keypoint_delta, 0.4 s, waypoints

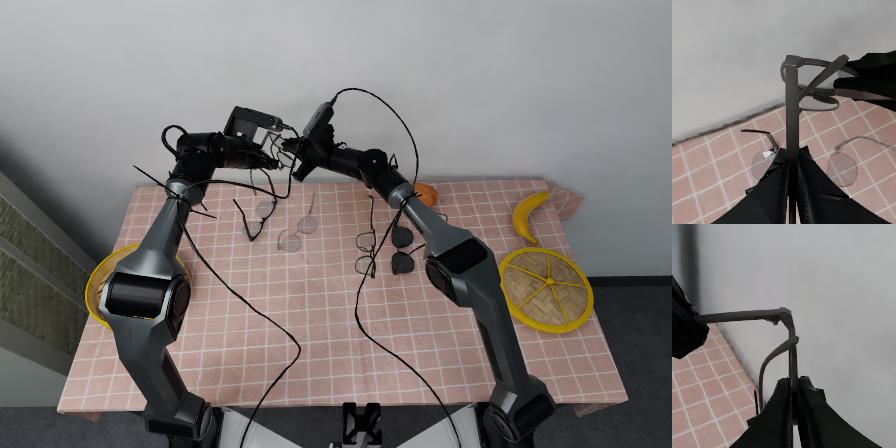R -114 658 658, -82 22 52, 48 -21 85, 4. L -176 646 617, 21 73 65, 93 5 -36, 4. Camera 923, -1 83 56, 100 1 0

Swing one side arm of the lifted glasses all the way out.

R501505502504504504499504496 L503491495508498499500499502
